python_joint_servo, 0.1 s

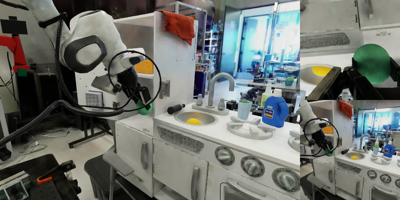R joints 40 18 -26 -136 22 181 -7, 621 105 55, 52 2 -86, -4 100 0, 50. Camera 237 -430 253, 59 76 -26, 79 -62 0
arm.servo_j([0.698, 0.311, -0.453, -2.367, 0.388, 3.160, -0.128])
arm.gripper.move(0.050)

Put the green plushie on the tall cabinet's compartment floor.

arm.servo_j([0.769, 0.326, -0.457, -2.419, 0.400, 3.226, -0.073])
arm.gripper.move(0.010)
